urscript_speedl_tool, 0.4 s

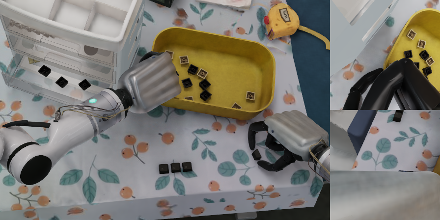R 275 860 308, -58 78 -25, -39 0 92, 24, tips -11 98 112, -27 120 138, -27 80 81, -39 88 64, -56 85 55. L 65 819 430, 4 92 38, 92 -19 35, 3, tips 1 100 106, 23 108 136, 24 80 83, 37 88 66, 53 88 56. Camera 866, 10 90 41, 99 -11 0

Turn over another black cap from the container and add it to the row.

speedl(in_tool([-0.002, 0.001, -0.002, 0.01, -0.70, 0.02]), a=5) # right
rq_move(177) # right
set_thumb([0.000, 0.000, 0.000]) # right
set_index([0.000, 0.000, 0.000]) # right
set_middle([0.000, 0.000, 0.000]) # right
set_ring([0.000, 0.000, 0.000]) # right
set_little([0.000, 0.000, 0.000]) # right
speedl(in_tool([0.000, 0.000, 0.000, 0.00, 0.00, 0.00]), a=5) # left
rq_move(255) # left
set_thumb([0.000, 0.000, 0.000]) # left
set_index([0.000, 0.000, 0.000]) # left
set_middle([0.000, 0.000, 0.000]) # left
set_ring([0.000, 0.000, 0.000]) # left
set_little([0.000, 0.000, 0.000]) # left
